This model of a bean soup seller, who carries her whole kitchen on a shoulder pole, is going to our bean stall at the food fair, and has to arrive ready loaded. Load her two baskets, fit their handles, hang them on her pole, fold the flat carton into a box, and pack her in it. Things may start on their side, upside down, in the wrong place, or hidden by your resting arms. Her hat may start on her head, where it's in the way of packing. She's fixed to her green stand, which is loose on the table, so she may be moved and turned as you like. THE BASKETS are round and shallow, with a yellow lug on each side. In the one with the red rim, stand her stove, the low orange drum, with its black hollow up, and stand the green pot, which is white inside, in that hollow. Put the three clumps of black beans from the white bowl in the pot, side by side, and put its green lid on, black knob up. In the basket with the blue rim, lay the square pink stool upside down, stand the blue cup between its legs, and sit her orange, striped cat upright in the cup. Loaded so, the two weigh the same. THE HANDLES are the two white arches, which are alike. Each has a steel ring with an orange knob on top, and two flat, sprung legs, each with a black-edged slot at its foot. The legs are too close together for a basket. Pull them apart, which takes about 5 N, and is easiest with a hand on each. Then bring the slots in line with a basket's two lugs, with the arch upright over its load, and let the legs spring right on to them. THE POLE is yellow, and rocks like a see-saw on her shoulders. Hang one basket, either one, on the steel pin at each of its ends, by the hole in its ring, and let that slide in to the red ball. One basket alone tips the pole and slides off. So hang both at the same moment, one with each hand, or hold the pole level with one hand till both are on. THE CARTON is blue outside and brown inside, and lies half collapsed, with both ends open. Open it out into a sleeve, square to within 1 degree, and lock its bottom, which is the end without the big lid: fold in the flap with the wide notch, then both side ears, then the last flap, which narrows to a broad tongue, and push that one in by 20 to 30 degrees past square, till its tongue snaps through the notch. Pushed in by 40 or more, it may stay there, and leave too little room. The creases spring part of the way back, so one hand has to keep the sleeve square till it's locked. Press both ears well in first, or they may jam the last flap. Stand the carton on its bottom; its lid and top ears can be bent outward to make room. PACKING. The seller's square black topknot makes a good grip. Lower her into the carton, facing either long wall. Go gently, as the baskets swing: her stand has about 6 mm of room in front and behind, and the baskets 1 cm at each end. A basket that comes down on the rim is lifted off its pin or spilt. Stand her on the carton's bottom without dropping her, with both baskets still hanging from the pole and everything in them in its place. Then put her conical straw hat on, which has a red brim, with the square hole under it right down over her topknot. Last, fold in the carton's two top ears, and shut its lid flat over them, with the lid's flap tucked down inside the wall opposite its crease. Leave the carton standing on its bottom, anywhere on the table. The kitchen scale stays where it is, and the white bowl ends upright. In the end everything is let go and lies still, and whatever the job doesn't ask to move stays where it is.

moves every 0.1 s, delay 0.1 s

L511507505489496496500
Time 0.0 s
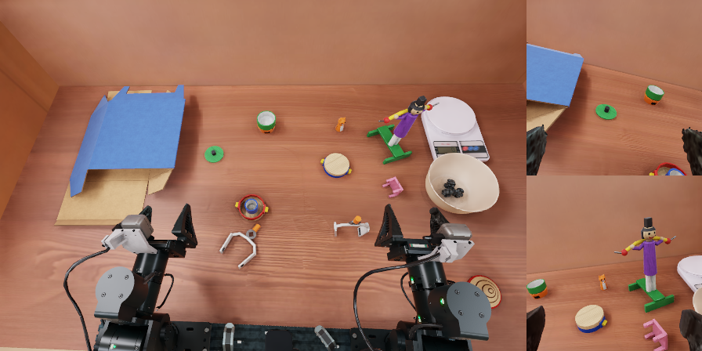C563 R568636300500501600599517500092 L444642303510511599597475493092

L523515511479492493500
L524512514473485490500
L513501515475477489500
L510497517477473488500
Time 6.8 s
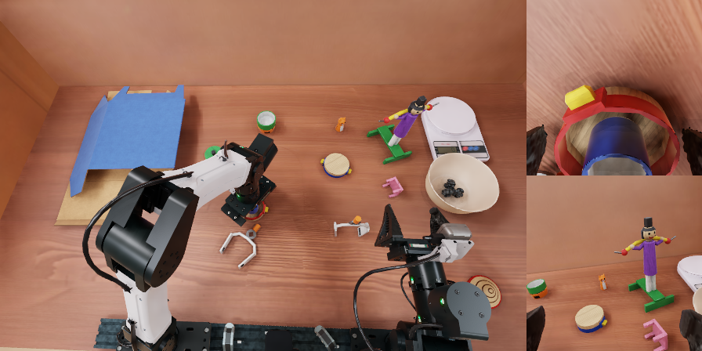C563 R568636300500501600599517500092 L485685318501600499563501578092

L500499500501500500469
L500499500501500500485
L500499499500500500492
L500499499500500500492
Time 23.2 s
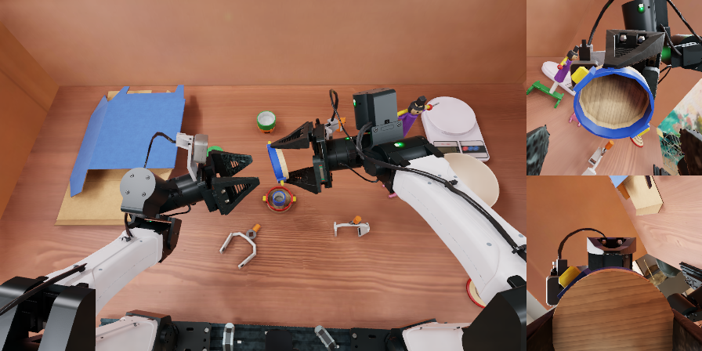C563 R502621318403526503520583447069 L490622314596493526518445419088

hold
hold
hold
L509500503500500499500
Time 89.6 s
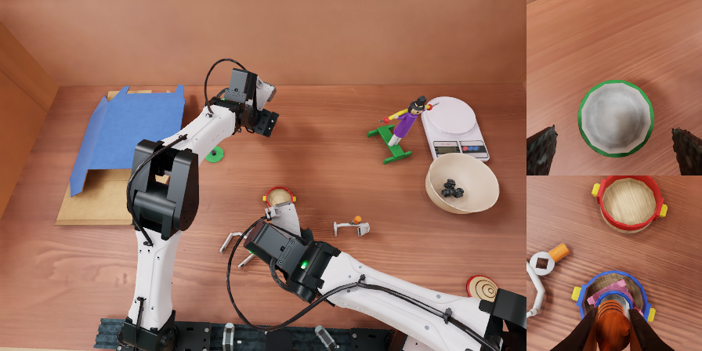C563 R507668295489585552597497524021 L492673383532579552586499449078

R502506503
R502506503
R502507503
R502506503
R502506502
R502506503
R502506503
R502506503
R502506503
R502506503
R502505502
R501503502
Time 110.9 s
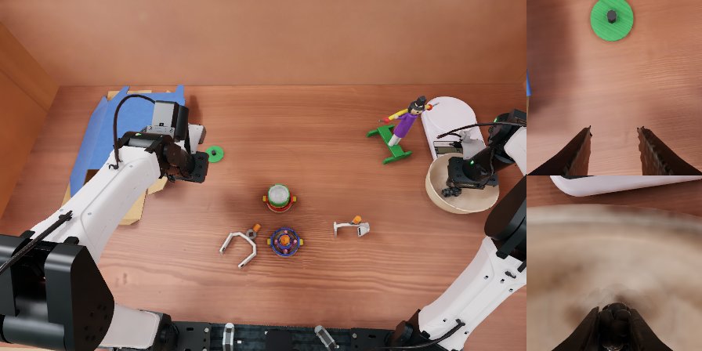C563 R621682334498600508599503485020 L451656330505593535599501484033

R507431510507500496490 L494449444522490497500
R508428511508500495490 L494451445521490497500
R493434507507498496490 L493457444517491497500
R479440504506495497490 L492461444515491498500
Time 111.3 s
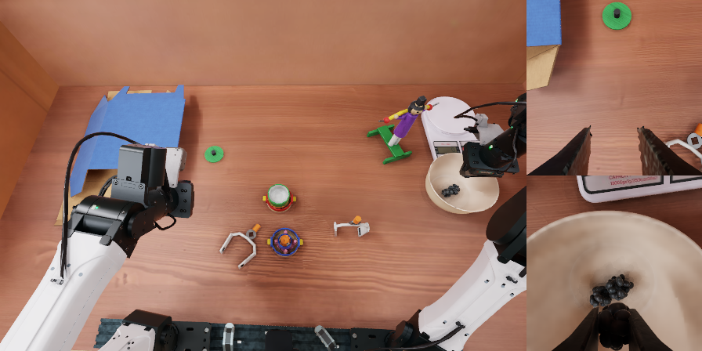C563 R622665334499600508599503485020 L449641310505584554600500491033

R455451500505491497490 L493481464510493498500
R440458500505488497490 L495499483507494498500
R428469494503487498490 L496510495502495499500
R426479490501488499490 L498509498502497499500
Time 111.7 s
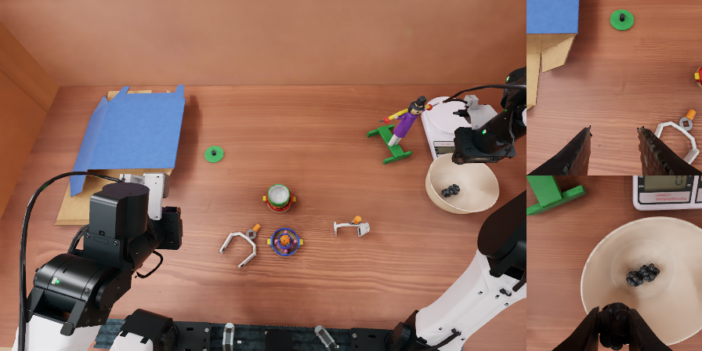C563 R609652336499599512600501494020 L447635298503578563600499496033

R427487487499488499490 L498500500503498499500
R428489486499489499490 L499498500503498499500
R429490486500489499490 L499495500503498499500
R429491486500490499490 L499495500503498499500
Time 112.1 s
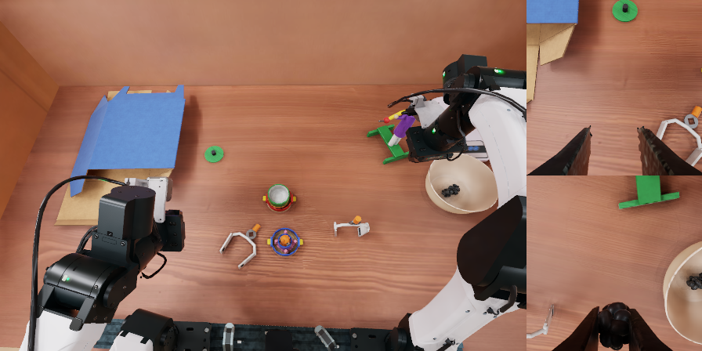C563 R578646334496599511599502515020 L447640297502579561600500497033

R430494486500489499490 L499495500503499499500
R430498487500489498490 L499495500503499499500
R431502487500488498490 L499495500503499499500
R432504488500488498490 L499495500503499499500
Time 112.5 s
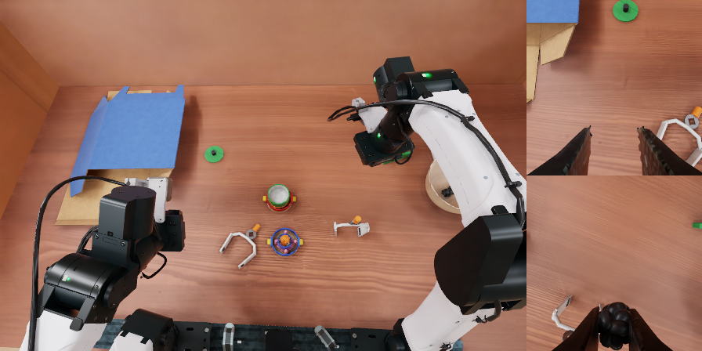C563 R551645332494599509595503532020 L447640297502579561600500497033

R432507490500488498490 L499495500503499499500
R431511494500488498490 L499495500503499499500
R432520497500490498490 L499496501503499499500
R434527498500492498490 L499497501
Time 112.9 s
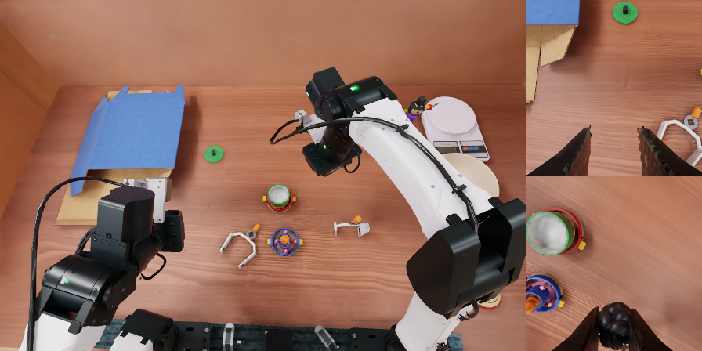C563 R528646328492599508588504547020 L447639297502579562600500497033

R442534501501495498490
R448537503502496498490
R470529504
R488519506
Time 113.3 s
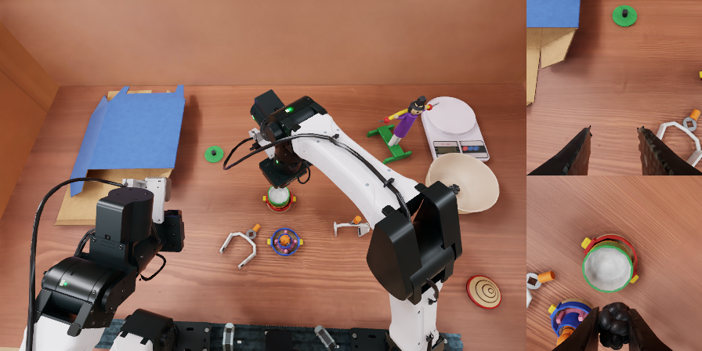C563 R506656327491599505582504556020 L447639298502578563600499497033

R500515509502502498490
R503519509502502498490
R504521506501502497490
R507523502499502496490
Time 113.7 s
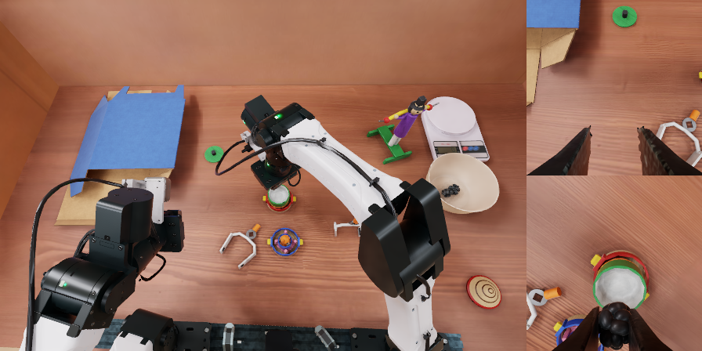C563 R501660328489599507582505557020 L447638298502577563600499498033

R508519501499502496490
R507516502499501496490
R507513502500501496490
R507513502500501496490
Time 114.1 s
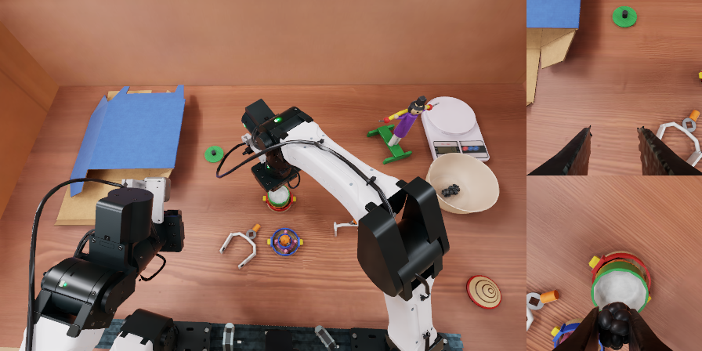C563 R501662328490599507582505557020 L447638298502577563600499498033

R507513502500501496490
R507512502500501496490
R507512503500501496490
R507512502500501496490
R507512502500501496490
R507512503500501496490
R507511502500501496490
R507511503500501496490
R507512503500501496490
R507511503500501496490
R506511502500501496490
R506511503500501496490
R507511503500501496490
R507511503500501496490
R507511503500501496490
R507512503500501496490
R507511503500501496490
R506510502500501497490
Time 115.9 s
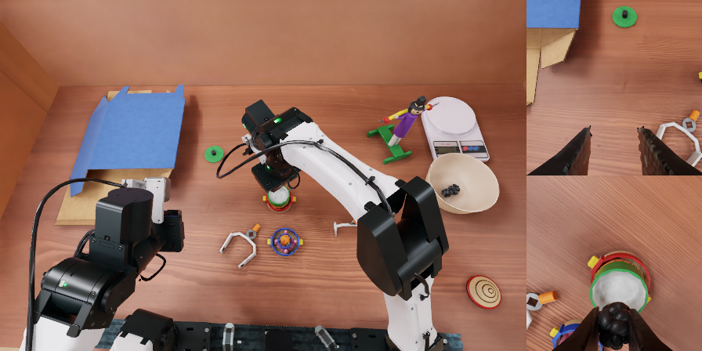C563 R501663328490599507582504556020 L447638298502577563600499498033

R506509502
R506509502
R505508502
R505507502
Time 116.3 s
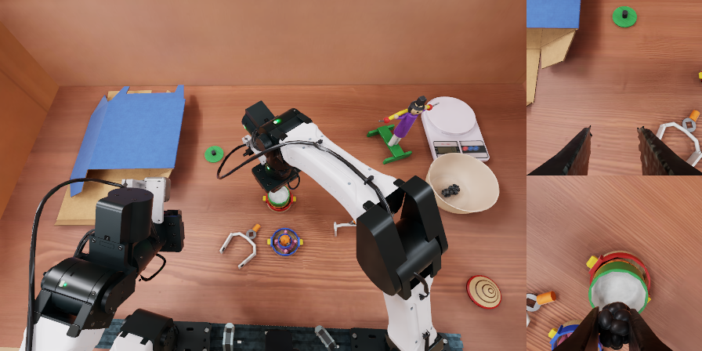C563 R501664328491599506583504556020 L447638298502577563600499498033

R505507502
R505511503
R504514503
R504521502500501497490
R504526502499501497490
R505526501499501496490
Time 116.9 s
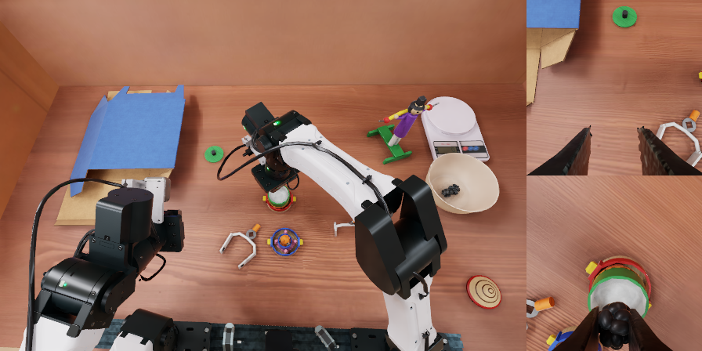C563 R500666329490599508583504556020 L447638298502577563600499498033

R505523500499500496490
R505517500500500497490
R505514500
R505512500
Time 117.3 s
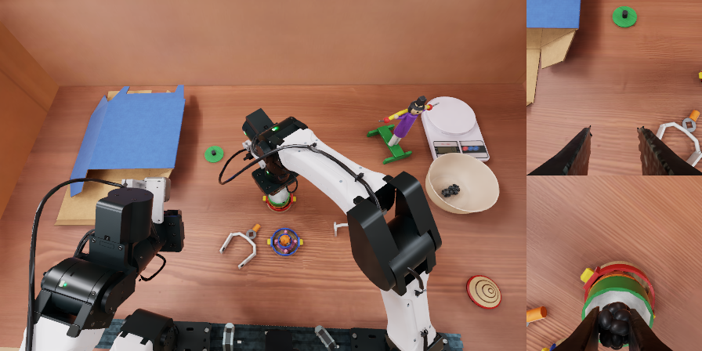C563 R501671329491599507583504556020 L447638298502577563600499498033

R505509500
R504508501
R504508501
R504508500
R504508501
R505508501
R504508501
R504508501
R504508500
R504508501
R504508501
R504508501
R504508501
R504508501
R504507500
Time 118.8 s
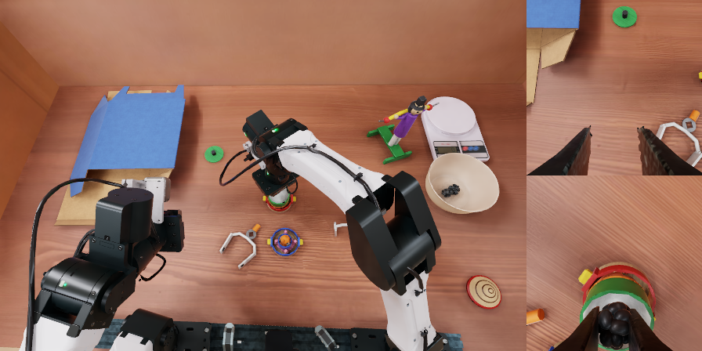C563 R501672329491599507583503556020 L447638298502577563600499498033

R503505500
R502502500
hold
hold
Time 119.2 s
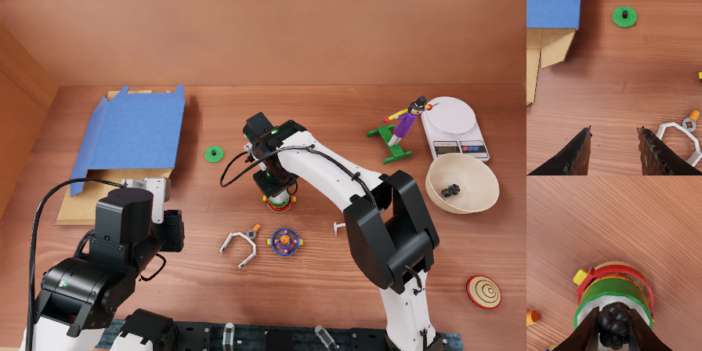C563 R501673329493600507583502556020 L447638298502577563600499498033

R501501500500500500514
R501501500500500500508
hold
hold
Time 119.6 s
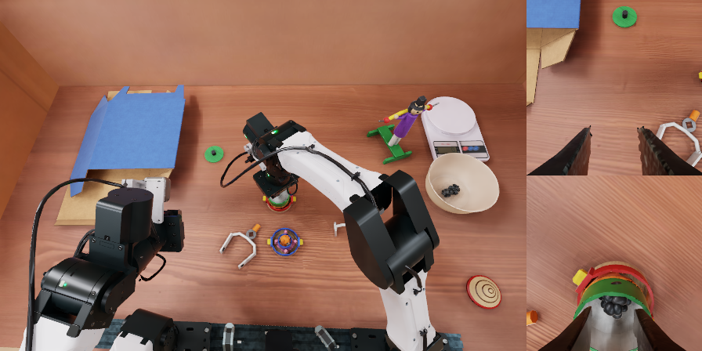C563 R502673329493600507583502556029 L447638298502577563600499498033

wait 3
R498492503501500501500
R496485506503500502500
R496479506503500502500
R496473506503500502500
R495461507504500503500
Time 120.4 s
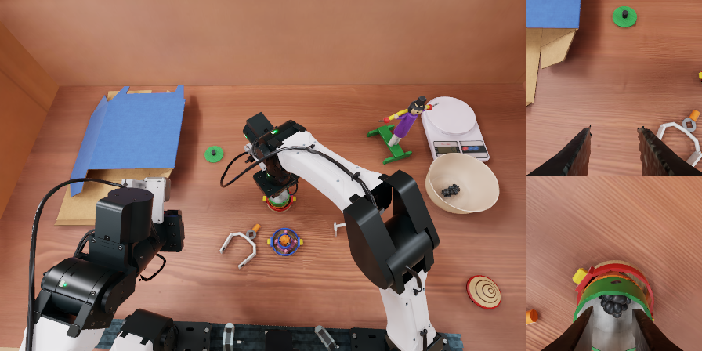C563 R502672328493600506583502556028 L447638298502577563600499498033

R495451507504500503500
R522457509505498504500
R548467511506495504500
R571475507504492503500
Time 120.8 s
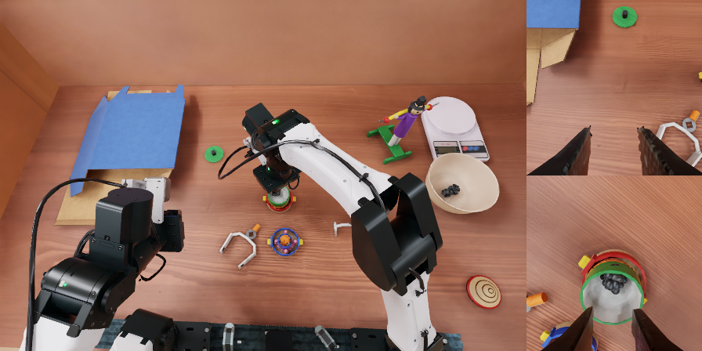C563 R505665328494600505582502557028 L447638298502577563600499498033

R578479507503490503500
R574481504503487503500
R570483501503485503500
R569484501503484504500
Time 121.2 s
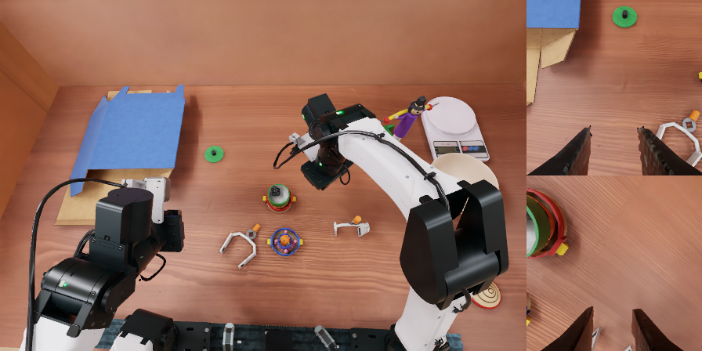C563 R532663329495600505580501560028 L447638298502577563600499498033

R569484501504484504500
R569484502504483504500
R569484501504483504500
R569485501503482503509
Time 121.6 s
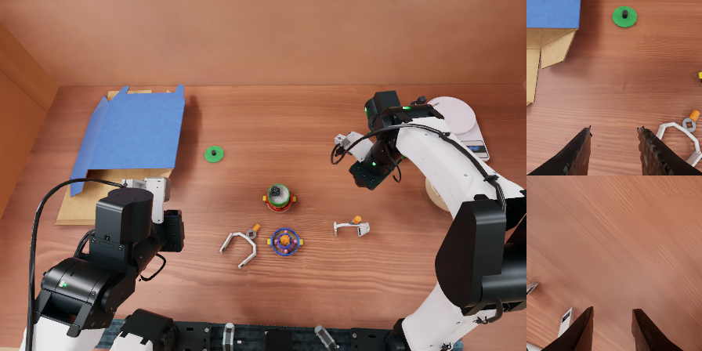C563 R555663328494600504575502566028 L447638298502577563600499498033

R569485499503482503509
R568485501504481503512
R569485507505481503508
R570488508504481502510
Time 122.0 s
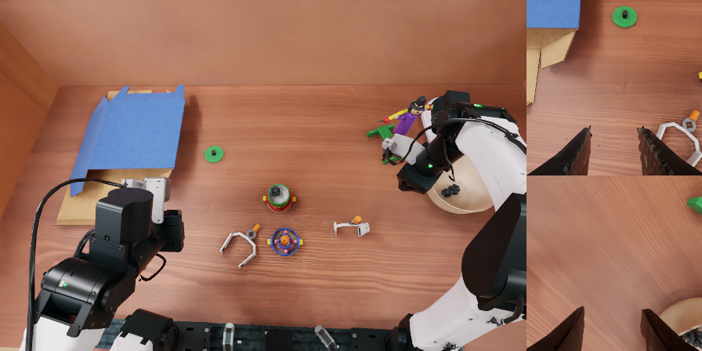C563 R583661326493600503567502575041 L447638298502577563600499498033

R570492507503481502507
R571493506503483502500
R572492507503485502500
R555500506503488502500
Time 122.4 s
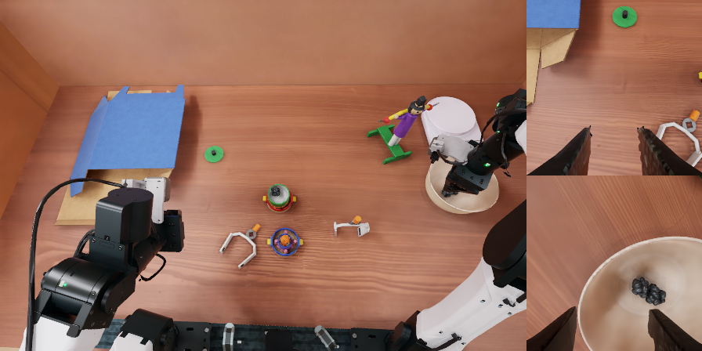C563 R609660326493600501557503582050 L447638298502577563600499498033

R538509506504490501500
R517510505503492502500
R507505506504494502500
R504505507504497501500
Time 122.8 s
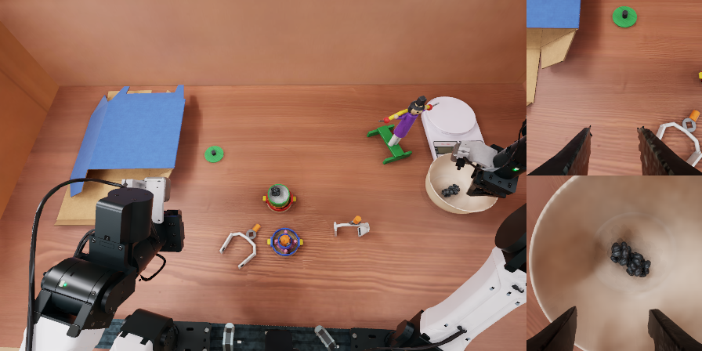C563 R620664325491600500551505586050 L447638298502577563600499498033

R503509505504499501500
R501511501502500502500
R498511498500500504500
R499506499501500503500
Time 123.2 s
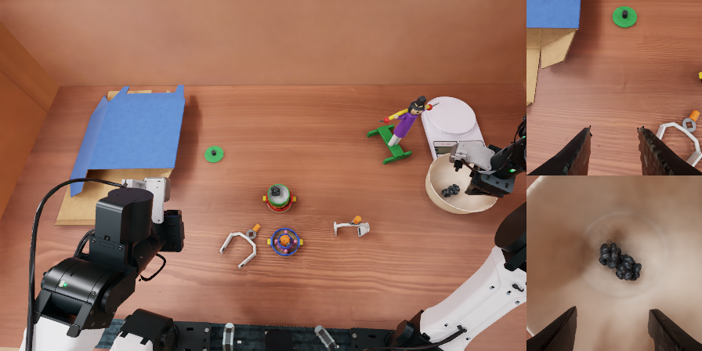C563 R621667327493600502549501587050 L447638298502577563600499498033

R499504499501500503500
R499502499501500503500
R499500499501500503500
R499500499501500503500
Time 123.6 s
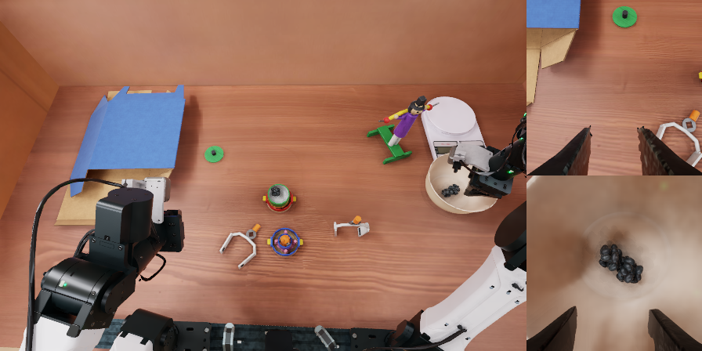C563 R621668327493600502548501587050 L447638298502577563600499498033

R492510502501493503492
R485520505501486503492
R482527505500484504492
R480530506500485504500
R484526505500489504500
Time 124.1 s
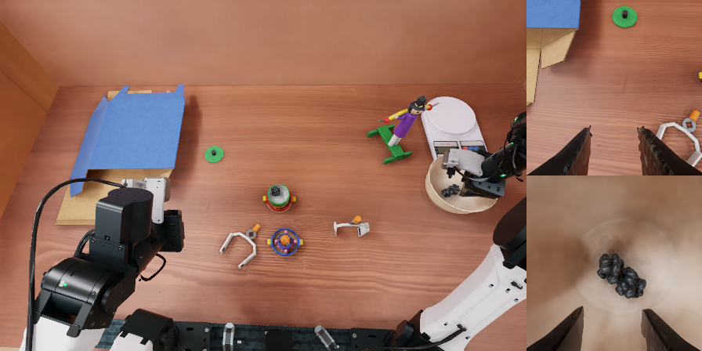C563 R620674328493600502540501592040 L447638298502577563600499498033

R488521502500493504500
R492515502500496504500
R492512502501498503500
R493510502501498503500
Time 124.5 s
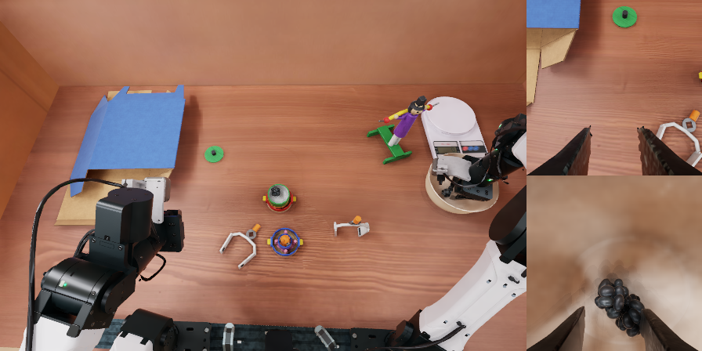C563 R618681328493600501534502594039 L447638298502577563600499498033

R492508501500498504500
R492505500500498504500
R492505500500499504500
R492505500500499504500
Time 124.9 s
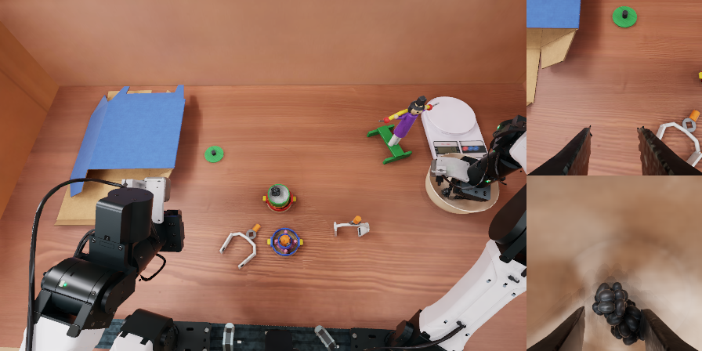C563 R618682329493600502534501594039 L447638298502577563600499498033

R492504500500499504500
R492504500500499504500
R492504500499499504500
R492504500500499504500
R492504500500499504500
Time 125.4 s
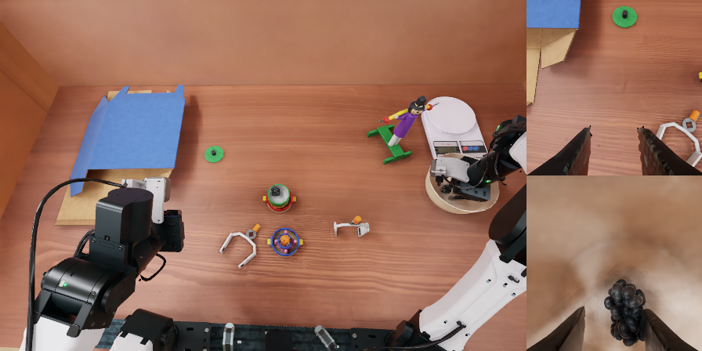C563 R618682329493600502534501594039 L447638298502577563600499498033

R492503500500499504500
R493502501500499503500
R493502501500499503500
R493502501500499503500
R493502501500499503500
R493502501500499503500
R493502501500499503500
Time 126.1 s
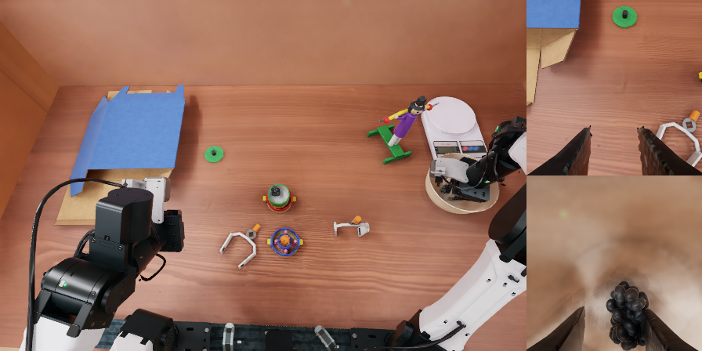C563 R618683328492600501534501594039 L447638298502577563600499498033

R495501502
R497500502
hold
R500498501
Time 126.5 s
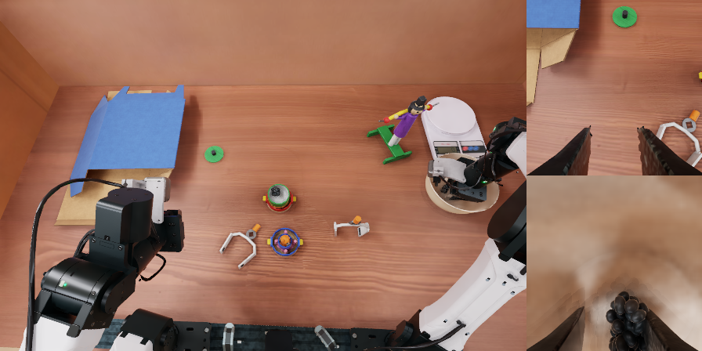C563 R617684329490600501533502594039 L447638298502577563600499498033

R500498501
R500498501
R500498501
R500498501
R500498501
R500498501
R501498501501500500473
R501498501501500500473
R501498501501500500488
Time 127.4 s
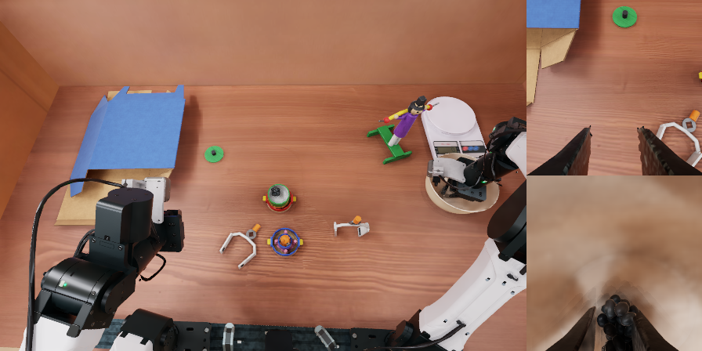C563 R616684329490599502533502594024 L447638298502577563600499498033

R501498501500500500493
R501498500500500500493
R502498501501500500493
R504492505503500498490
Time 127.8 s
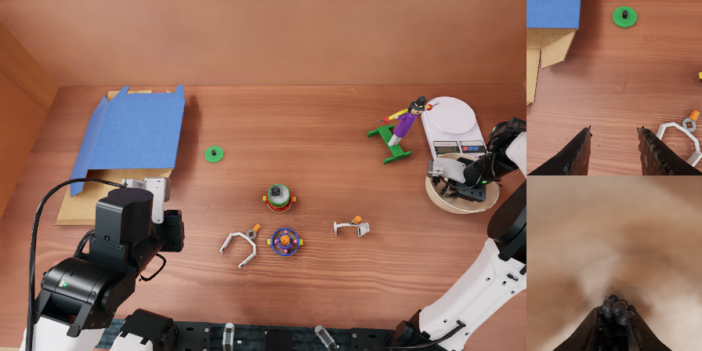C563 R616684329489599501533502594019 L447638298502577563600499498033

R506485509504500497490
R506479508504500497504
R506472508504500497500
R506456508505500497490
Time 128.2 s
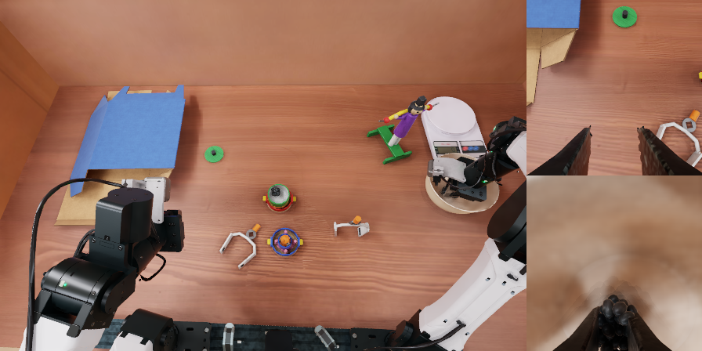C563 R616683329489599501533503594019 L447638298502577563600499498033

R507442509506500497490
R508430511507500496504
R509424512509500495500
R483441510509495494490
